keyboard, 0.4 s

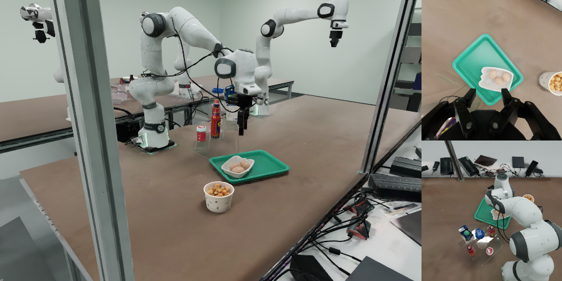R 153 421 1213, 2 100 -1, -30 0 -95, 64. Camera 614, 0 36 93, 100 -1 0

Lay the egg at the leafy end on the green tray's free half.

> d4 f80 s11 e2 j1
